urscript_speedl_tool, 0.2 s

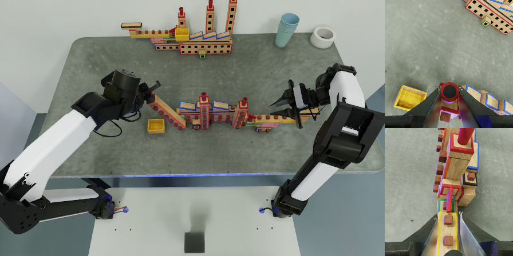R 272 670 434, -77 63 9, -3 -18 98, 21. L -158 586 439, 17 70 70, 85 -45 25, 18. Camera 823, -1 88 48, 100 1 0

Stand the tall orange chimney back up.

speedl(in_tool([0.000, 0.000, 0.000, 0.00, 0.00, 0.00]), a=5) # right
rq_move(193) # right
speedl(in_tool([-0.032, 0.131, -0.018, 0.44, 0.18, 0.45]), a=5) # left
rq_move(255) # left
